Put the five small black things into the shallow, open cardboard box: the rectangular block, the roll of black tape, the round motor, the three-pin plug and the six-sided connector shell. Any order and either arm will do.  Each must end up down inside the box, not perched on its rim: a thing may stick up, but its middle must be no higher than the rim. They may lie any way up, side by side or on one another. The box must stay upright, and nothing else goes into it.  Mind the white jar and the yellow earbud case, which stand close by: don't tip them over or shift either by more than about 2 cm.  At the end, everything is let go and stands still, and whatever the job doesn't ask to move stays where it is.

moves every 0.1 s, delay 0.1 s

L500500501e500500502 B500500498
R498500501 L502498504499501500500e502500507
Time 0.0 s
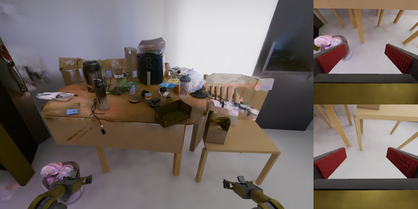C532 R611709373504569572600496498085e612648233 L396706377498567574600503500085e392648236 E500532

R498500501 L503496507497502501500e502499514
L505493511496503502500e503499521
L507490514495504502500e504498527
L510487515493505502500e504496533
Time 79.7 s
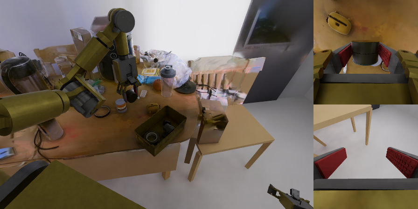C542 R657708318533569564590496457085e599647190 L474623391503600493418499443056e427581358 E524542

L567485407504555500490e560508476
L546486425504544499490e547505477
L525491454503527499490e529503485
L509497482501510500490e511501494
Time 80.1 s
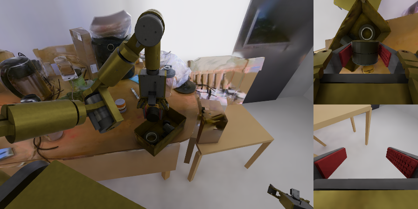C542 R657708318533569564590496457085e599647190 L498618356499600498401499511056e449584349 E524542

L502499497
hold
hold
hold
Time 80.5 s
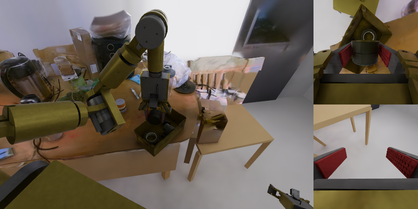C542 R657708318533569564590496457085e599647190 L499617354499600498401499516056e451585348 E524542

L498506498
L497511496
L497510497e485501509
L497510497e481498511
L494511499500501500490
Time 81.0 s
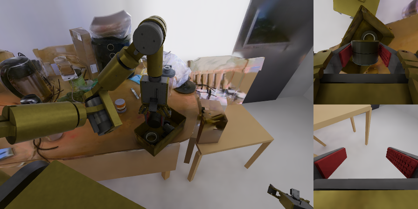C542 R657708318533569564590496457085e599647190 L499621352499600498401500516056e448587349 E524542

L497510498
L497510497
L496512496e487504505
L497510497e487500506
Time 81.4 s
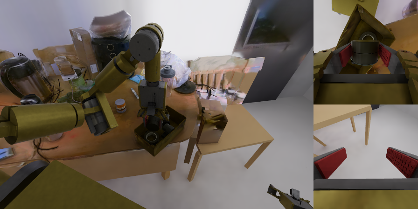C542 R657708318533569564590496457085e599647190 L497625351500600497402500517056e444589350 E524542

L496510499
L497512498
L497510498
L498510498
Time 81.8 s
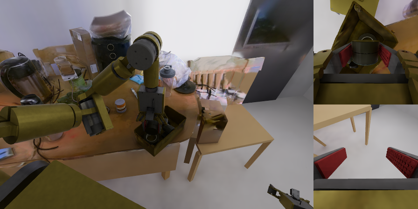C542 R657708318533569564590496457085e599647190 L496630350499600497402500518056e441591352 E524542

L499513499
L499511499
L499511499
L500513500
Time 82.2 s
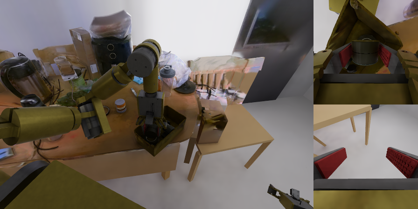C542 R657708318533569564590496457085e599647190 L496634349499600497401500517056e439594351 E524542

L500508500
L500503500
L500502500
L500502500500500500514
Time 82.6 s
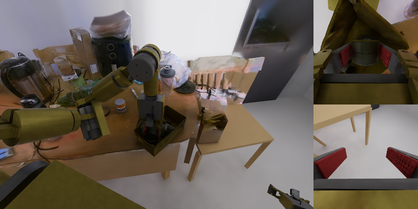C542 R657708318533569564590496457085e599647190 L496637349499600497401500517056e438596351 E524542

L500501500500500500512
L500500500500500500510
hold
hold
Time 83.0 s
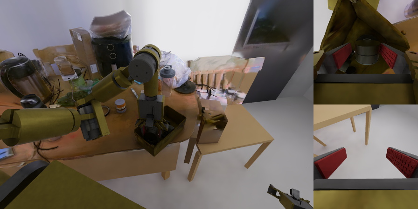C542 R657708318533569564590496457085e599647190 L496637349499600497401500517066e438596351 E524542

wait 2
L500494500
L500488500
L500489501
L500489501
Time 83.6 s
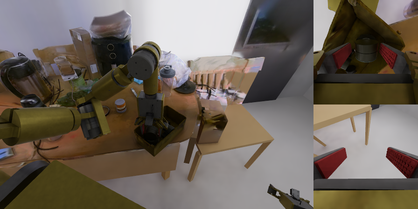C542 R657708318533569564590496457085e599647190 L495635350499600498402500517066e439594351 E524542

L500487500
L500490500
L500490500500500500517
L500487500500500500517
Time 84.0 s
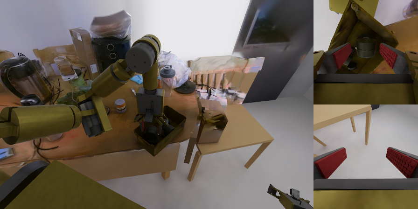C542 R657708318533569564590496457085e599647190 L495630350499600498402500517067e440591352 E524542

L501489500500500499514e499489504
L501489500500500500505e498488505
L499487501
L500489501
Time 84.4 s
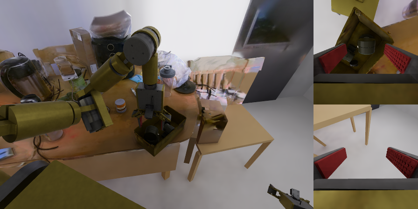C542 R657708318533569564590496457085e599647190 L496625349500600498402500517082e441587353 E524542

L500489500
L500487500
L500490500
L500490500
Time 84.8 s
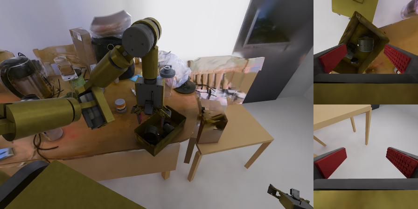C542 R657708318533569564590496457085e599647190 L495621350499600498402500518082e442584353 E524542

L500487500
L500489500
L501495500
Le497497502
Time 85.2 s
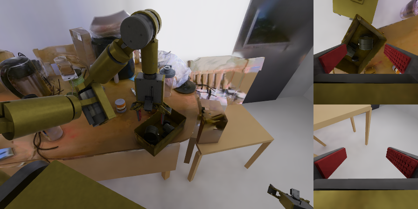C542 R657708318533569564590496457085e599647190 L495616350499600498402500517082e443580354 E524542

Le496497502
hold
hold
hold
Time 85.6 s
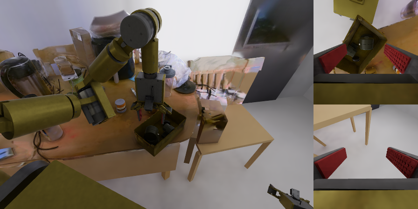C542 R657708318533569564590496457085e599647190 L496616349500600498402500518082e443579354 E524542

hold
hold
hold
hold
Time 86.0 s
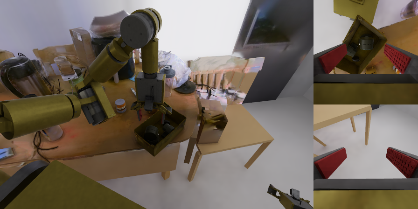C542 R657708318533569564590496457085e599647190 L496616349500600498402500518082e443579354 E524542

hold
hold
hold
hold
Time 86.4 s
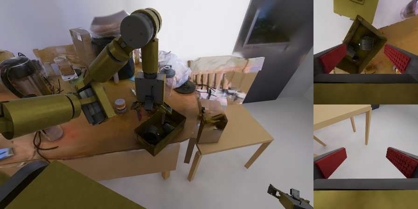C542 R657708318533569564590496457085e599647190 L496616349500600498402500518082e443579354 E524542

hold
hold
hold
hold
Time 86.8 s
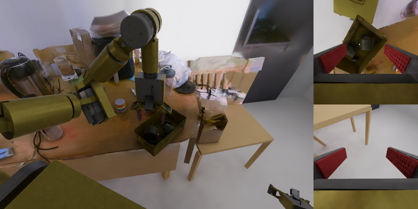C542 R657708318533569564590496457085e599647190 L496616349500600498402500518082e443579354 E524542

done
